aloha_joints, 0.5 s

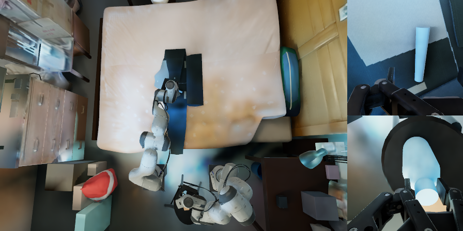R joints 72 -7 57 -165 53 165 -78, -203 9 72, -20 7 -98, -38 -93 1, 40. L joints -21 52 8 -72 -8 135 101, 774 89 89, 20 -6 -98, 91 -37 20, 87. Camera 264 -26 1721, 16 8 -98, 0 -100 -8
[-0.363, 0.900, 0.135, -1.264, -0.136, 2.359, 1.768, 1.00, 1.259, -0.129, 1.002, -2.871, 0.922, 2.884, -1.357, 0.46]

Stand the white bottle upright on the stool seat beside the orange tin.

[-0.363, 0.899, 0.135, -1.265, -0.136, 2.359, 1.768, 0.99, 1.250, -0.087, 1.006, -2.871, 0.901, 2.925, -1.350, 0.25]
